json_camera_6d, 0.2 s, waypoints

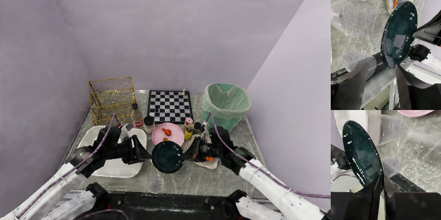R 88 213 657, -74 11 66, 63 48 62, 4. L -90 205 621, 69 13 71, 67 -46 -58, 46. Camera 809, 3 -63 -77
{"right": {"position": [0.088, 0.213, 0.657], "rotation": [0.246, -0.872, 0.424, 0.627, 0.477, 0.616], "gripper": 0.004}, "left": {"position": [-0.090, 0.205, 0.621], "rotation": [-0.255, -0.878, 0.404, 0.674, -0.461, -0.577], "gripper": 0.046}}

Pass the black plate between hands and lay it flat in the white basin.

{"right": {"position": [0.088, 0.213, 0.657], "rotation": [0.246, -0.871, 0.425, 0.627, 0.477, 0.616], "gripper": 0.000}, "left": {"position": [-0.080, 0.209, 0.630], "rotation": [-0.243, -0.889, 0.389, 0.678, -0.442, -0.586], "gripper": 0.045}}
